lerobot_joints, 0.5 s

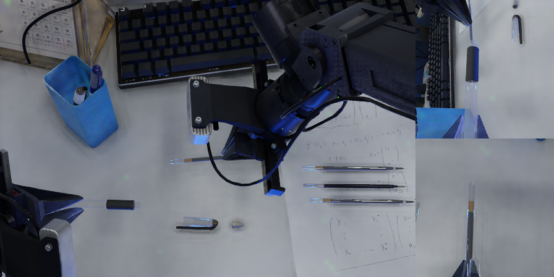R joints 29 123 95 -41 -28 -59, 375 13 55, -1 55 -83, 100 6 2, 4. L joints -2 69 21 9 40 93, 286 188 99, 56 -68 -47, -62 3 -79, 10. Camera -5 0 715, 52 5 -85, 1 -100 -6
{"right_j1.pos": 29.1, "right_j2.pos": 123.4, "right_j3.pos": 94.6, "right_j4.pos": -40.6, "right_j5.pos": -27.8, "right_j6.pos": -58.6, "right_grip.pos": 4, "left_j1.pos": -2.3, "left_j2.pos": 68.8, "left_j3.pos": 20.7, "left_j4.pos": 8.8, "left_j5.pos": 40.3, "left_j6.pos": 93.3, "left_grip.pos": 11}

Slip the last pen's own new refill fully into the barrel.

{"right_j1.pos": 33.4, "right_j2.pos": 106.8, "right_j3.pos": 77.1, "right_j4.pos": -34.9, "right_j5.pos": -26.5, "right_j6.pos": -49.4, "right_grip.pos": 0, "left_j1.pos": -2.3, "left_j2.pos": 68.8, "left_j3.pos": 20.7, "left_j4.pos": 8.8, "left_j5.pos": 40.3, "left_j6.pos": 93.3, "left_grip.pos": 0}
